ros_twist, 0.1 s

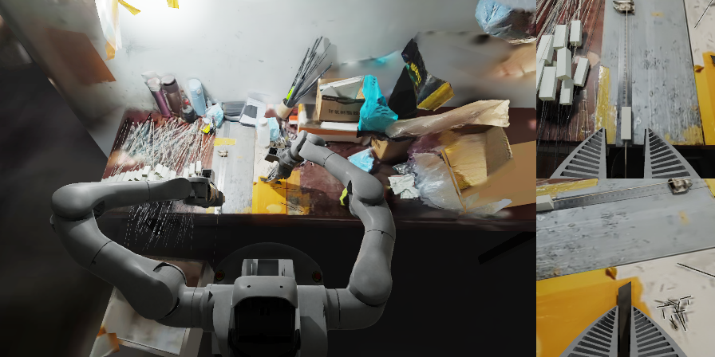R 618 -6 32, 8 40 -91, 98 -21 0, 12. L 476 214 97, 37 0 -93, 1 -100 0, 45. Camera -122 -7 1275, 51 1 -86, 1 -100 0

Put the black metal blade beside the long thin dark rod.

right_twist: {linear: {x: -0.002, y: -0.001, z: -0.024}, angular: {x: 0.00, y: 0.00, z: 0.00}}
right_gripper: {position: 0.005}
left_twist: {linear: {x: 0.000, y: 0.000, z: 0.000}, angular: {x: 0.00, y: 0.00, z: 0.00}}
left_gripper: {position: 0.047}
